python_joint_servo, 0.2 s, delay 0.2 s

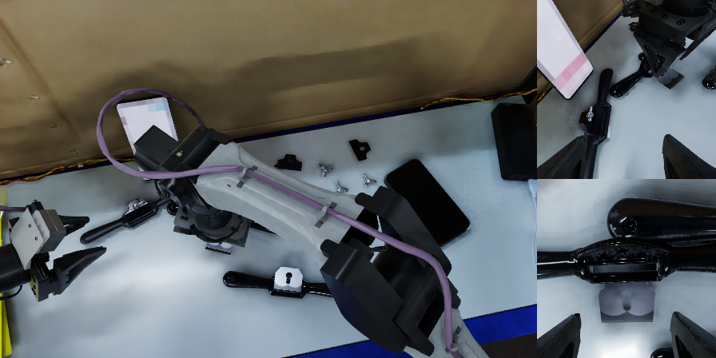R joints 42 141 118 -68 0 66, 352 85 37, -1 0 -100, -41 -91 1, 57. L joints 31 118 74 -61 63 107, 354 269 111, 36 -82 -44, -92 -40 1, 50. Camera 112 50 739, 41 -8 -91, -19 -98 0
right.servo_j([0.726, 2.463, 2.064, -1.184, -0.002, 1.151])
right.gripper.move(0.057)
left.servo_j([0.548, 2.065, 1.289, -1.063, 1.096, 1.861])
left.gripper.move(0.050)

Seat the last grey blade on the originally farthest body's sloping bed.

right.servo_j([0.726, 2.477, 2.016, -1.124, -0.003, 1.150])
right.gripper.move(0.058)
left.gripper.move(0.049)
